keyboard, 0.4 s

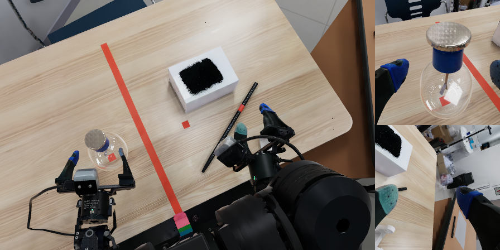R 132 654 223, -11 25 96, 49 -83 27, 65. L -202 743 167, -7 17 98, 100 1 7, 93. Camera 872, 0 95 30, 100 0 0

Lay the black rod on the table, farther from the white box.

R> a2 f35 w12 k14 e20 j19 x1 L> d18 r30 s60 k10 e10
